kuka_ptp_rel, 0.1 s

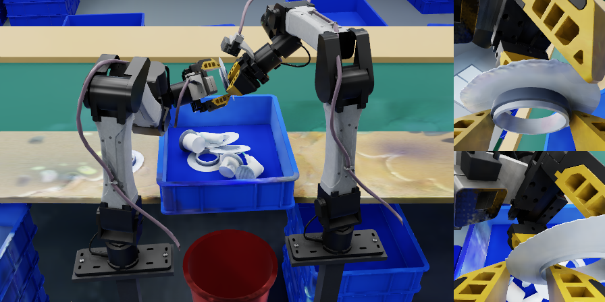R joints 13 100 95 -73 -49 -69, 318 -30 251, -3 78 -63, 100 -1 -7, 31. L joints -15 101 42 71 57 42, 357 -12 244, 29 -95 11, -56 -26 -79, 66. Camera -766 83 857, 80 -8 -59, -9 -100 0

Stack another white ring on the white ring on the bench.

R: PTP_REL {A1 0.04, A2 -0.14, A3 -0.16, A4 0.08, A5 0.52, A6 0.30}
R: GRIP(44.4)
L: PTP_REL {A1 0.01, A2 -0.04, A3 0.03, A4 0.03, A5 0.13, A6 0.03}
L: GRIP(61.2)
